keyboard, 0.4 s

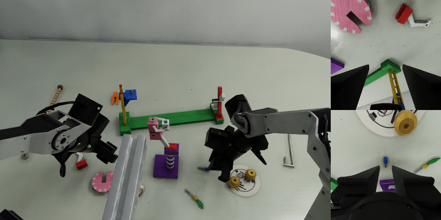R 133 667 387, -38 92 10, -25 0 -97, 24. L -181 608 418, 13 85 51, -83 -18 52, 60. Camera 708, 0 75 67, 100 0 0

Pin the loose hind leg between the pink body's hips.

L> a13 f10 s2 k12 q11 l2 x4
